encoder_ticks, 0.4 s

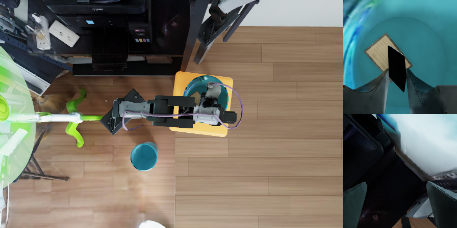R joints 21 59 75 -52 17 11, 271 -253 853, 83 1 -56, 1 -100 1, 87. L joints -138 135 85 -43 -40 -90, -239 -20 483, 46 -46 -76, -73 -68 -4, 25. Camera -178 173 1404, 1 -2 -100, -69 -72 1
2288,2716,2901,1455,2243,2175,87,481,3579,3010,1564,1589,1019,25

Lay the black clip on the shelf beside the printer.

2288,2716,2901,1455,2243,2175,87,517,3337,2953,1470,1629,1054,19
